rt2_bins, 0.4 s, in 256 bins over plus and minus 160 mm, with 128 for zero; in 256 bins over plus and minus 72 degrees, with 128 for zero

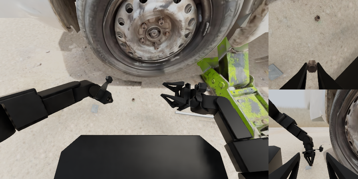R 454 -95 354, 25 94 25, 97 -26 0, 49. L 507 162 142, 5 -42 -91, -54 -77 33, 19. Base. Camera 220 25 761, 50 0 -87, 0 -100 0

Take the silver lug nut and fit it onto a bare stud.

0 140 140 136 127 126 128 126 135 83 211 91 148 137 238 128 128 128
